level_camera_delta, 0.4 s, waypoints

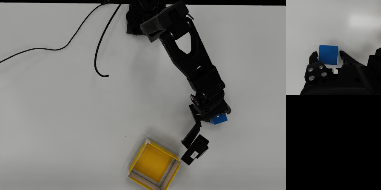R 184 595 -43, 28 87 -41, -92 13 -37, 45. Camera 627, 1 100 2, 100 -1 0

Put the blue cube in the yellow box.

R502503503500500500484
